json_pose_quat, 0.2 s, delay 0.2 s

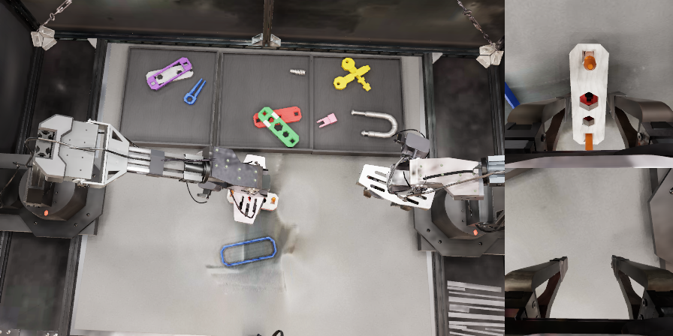R 11 -269 102, -1 0 -100, -32 -95 0, 49. L 10 15 34, 1 -1 -100, 99 -14 1, 38. Camera -164 10 1061, 23 1 -97, 5 -100 0
{"right": {"position": [0.011, -0.269, 0.102], "rotation": [0.001, -0.987, 0.162, 0.004], "gripper": 0.049}, "left": {"position": [0.010, 0.015, 0.034], "rotation": [0.007, 0.754, 0.657, 0.002], "gripper": 0.038}}

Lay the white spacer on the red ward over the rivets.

{"right": {"position": [0.012, -0.269, 0.102], "rotation": [0.002, -0.987, 0.162, 0.004]}, "left": {"position": [0.011, 0.016, 0.033], "rotation": [0.006, 0.753, 0.658, 0.003], "gripper": 0.050}}
